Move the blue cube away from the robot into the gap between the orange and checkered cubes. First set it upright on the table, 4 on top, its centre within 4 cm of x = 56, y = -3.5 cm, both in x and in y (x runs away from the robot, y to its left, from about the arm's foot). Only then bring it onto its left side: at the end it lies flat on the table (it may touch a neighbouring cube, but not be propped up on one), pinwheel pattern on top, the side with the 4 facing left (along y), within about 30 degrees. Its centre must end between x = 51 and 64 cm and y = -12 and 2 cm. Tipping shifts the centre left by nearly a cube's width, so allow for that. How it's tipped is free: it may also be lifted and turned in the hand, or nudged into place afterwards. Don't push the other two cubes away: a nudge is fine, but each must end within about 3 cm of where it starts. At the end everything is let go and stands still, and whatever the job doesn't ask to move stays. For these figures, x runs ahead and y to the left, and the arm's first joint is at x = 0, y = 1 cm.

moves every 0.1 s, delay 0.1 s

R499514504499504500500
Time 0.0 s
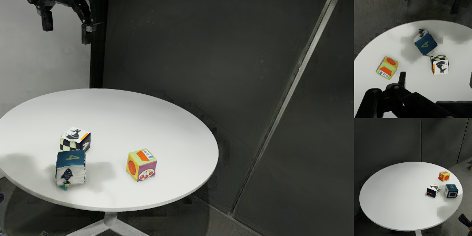C525 R447528364499599512404496529088e370456265

R498527509499509500500
R497549517498516501500
R497566523498521500500
R496579527497525501500
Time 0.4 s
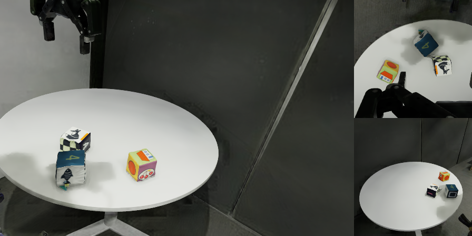C525 R446535366499599510407496537088e371455267

R496586528497528501500
R497588527497530501500
R499588526497530501500
R500588524497531502500
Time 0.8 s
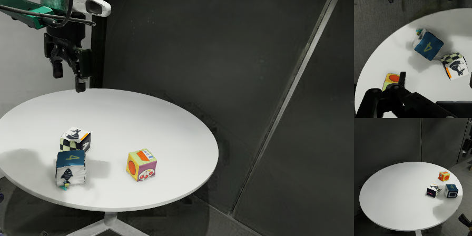C525 R443563375501600506422497562088e378453281

R501589523497532502500
R502588520497532502500
R503587519497532502500
R504577514497527501500
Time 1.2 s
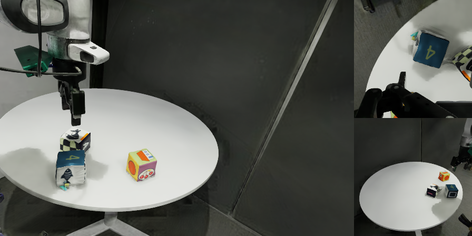C525 R442589380500600502444499583088e388454299

R505568512498523501500
R507552510499515500500
R508539509500509499500
R508523508500505499500
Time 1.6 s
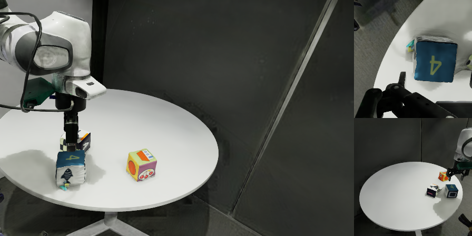C525 R441606381499600500459500591088e396458312

R507510507
R507502507
R506498506
R505498505
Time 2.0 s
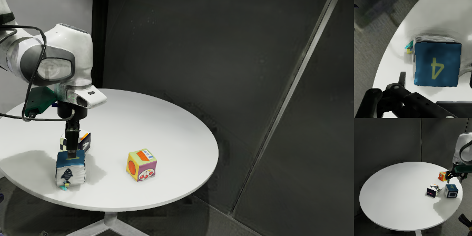C525 R441610382498600499462500592088e399460317

R505498504
R504499503
R503500502
R502501500
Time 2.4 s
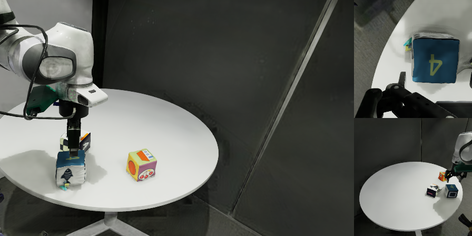C525 R442609383500600500463500593088e399460317

hold
hold
hold
hold
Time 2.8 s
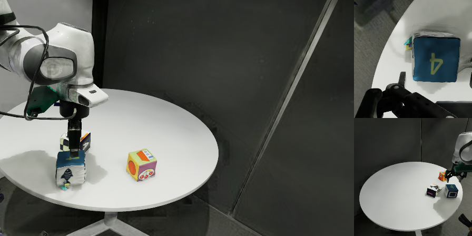C525 R443610383500600500463500593088e399460317

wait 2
R497508501
R494516502
R493526502
R493531502
R495526501
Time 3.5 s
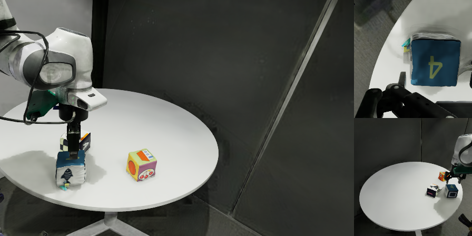C525 R442614384500600500463500593088e401462319

R497523501
R499519502
R499516502
R499514501
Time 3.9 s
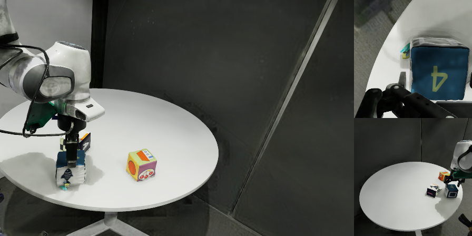C525 R441621383499600500463500593088e404465324

R498512500
R498510499
R498508499
R498508499
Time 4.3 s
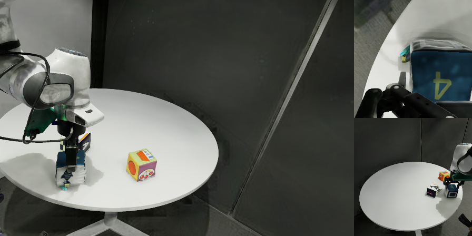C525 R441624383499600500463500593088e406467326

R498508499
R499506499
R499504499
hold
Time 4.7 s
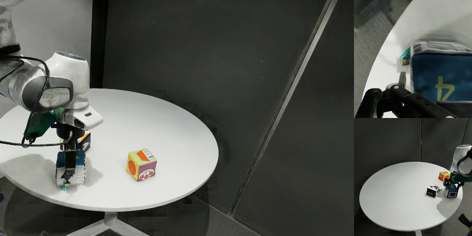C525 R440626383499600500463500593088e407468328

hold
hold
hold
R500499500500499499460
R500499500500499499460
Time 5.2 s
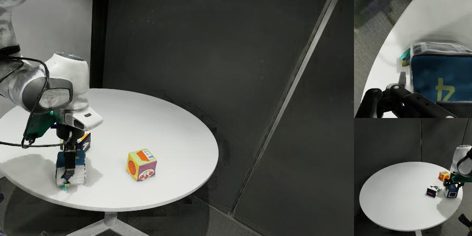C525 R440627383499600500463500593087e407468328

R501499499500499499460
R501499499500500500460
R506491501500504500460
R511484503500508500460
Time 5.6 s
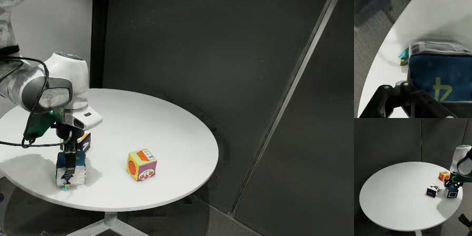C525 R440627383500600500462500593070e406468328

R515480507500515500460
R516478510499521501490
R513479512499524502490
R510481514499526503490
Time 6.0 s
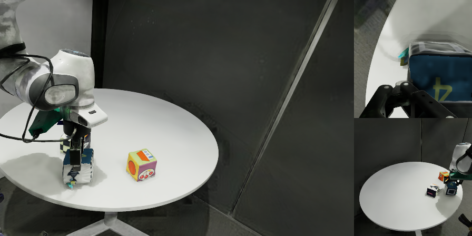C525 R446624385502600501476499597070e406468328

R508485515499527503490
R507488515499527503490
R506492516499527503490
R506496516499527503490
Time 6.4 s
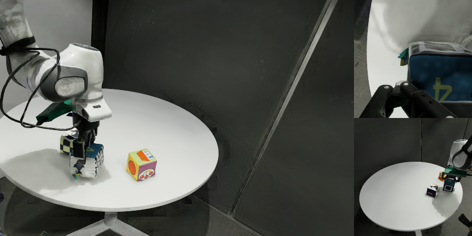C525 R450620390503600501501499600070e404468329

R506501517498527504490
R507504518498527504490
R506508519498526504490
R506510520499524503490
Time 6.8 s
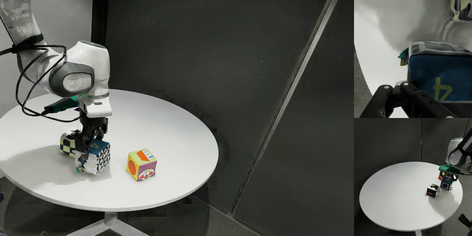C525 R453619395503600501527498596070e404469331

R503512518499520503490
R501513516499516504490
R499513513499512504490
R498510510498509504490
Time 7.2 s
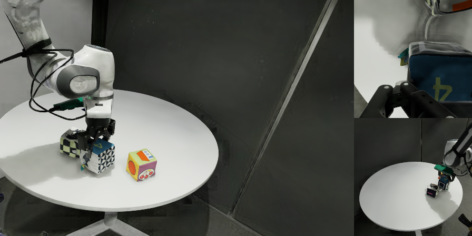C525 R456622399503600501545498589070e404473336

R497509508498506504490
R495509506499504504490
R494509506499503504490
R493510505499502504490
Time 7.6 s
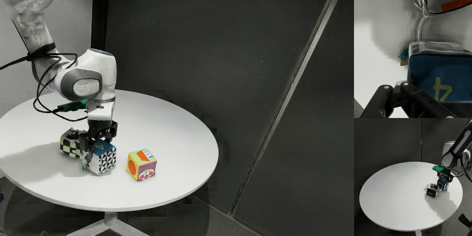C525 R456625401503600501549498587070e405476339

R493508505499502503490
R493505505499502503490
R494503504500502503490
R495501503500502503490
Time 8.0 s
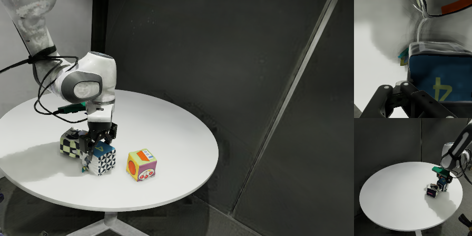C525 R456626402503600500550499587070e405477340

R495501502500501503490
R495501502500501503490
R495501501500501503490
R496501501
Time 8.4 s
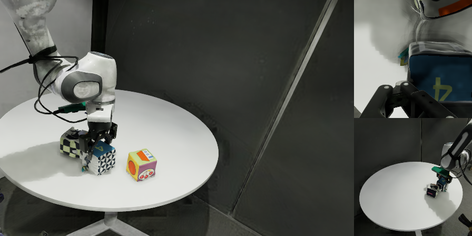C525 R455627402502600500551499586070e405477340

R496501500
R498500500
hold
hold
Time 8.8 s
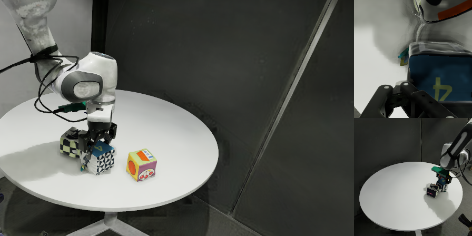C525 R455627403500600500551500586070e405477340

hold
hold
R500500499500500500518
R500500499500500500518
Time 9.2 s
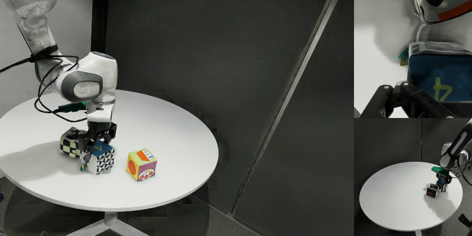C525 R454627403500600500551500586070e405477340

R500499499500500500518
R501499499500500500512
R501498499
R501498499
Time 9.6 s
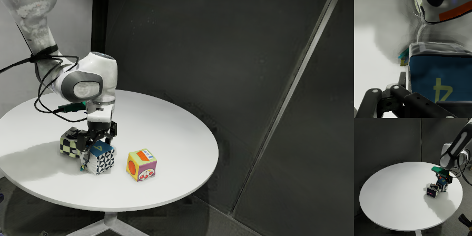C525 R454627403500600500551500586088e405477340

R501499500502500504500
R501499501505500508500
R503499501508500514500
R506497501510500518500
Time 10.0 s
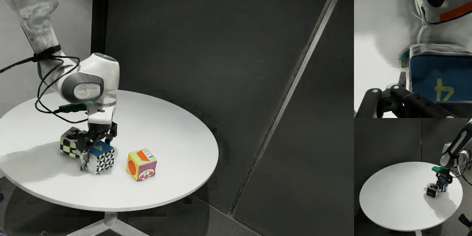C525 R454627403495600502551501586088e408477339

R507496501512500520500
R508496501513500520500
R506497502513500520500
R505499502513500521500
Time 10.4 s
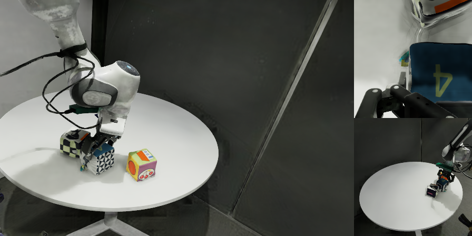C525 R455625402475596514551501586088e418478333

R504500502512500521500
R504501502512500521500
R503502503512500521500
R502504504512500521500
